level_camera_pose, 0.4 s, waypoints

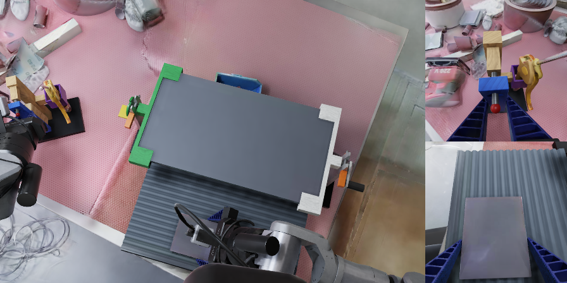R -20 1044 89, -60 79 17, 27 0 96, 103. L -461 923 379, -21 57 79, 97 0 26, 28. Camera 1105, 0 95 32, 100 0 0
R495761272440579517527500596103 L385731345479557579597500526028

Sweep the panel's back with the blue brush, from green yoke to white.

R495761272440578517527500596103 L385731344479557579597500526000
